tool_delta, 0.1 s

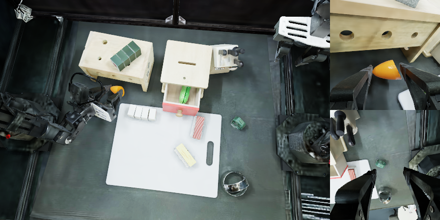R 308 479 253, 0 100 -1, 97 -1 -24, 41. L -170 686 248, 55 31 77, 83 -29 -48, 43. Camera 728, 0 97 25, 100 0 0

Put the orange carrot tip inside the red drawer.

R500500500500500500501 L501501496497497501496
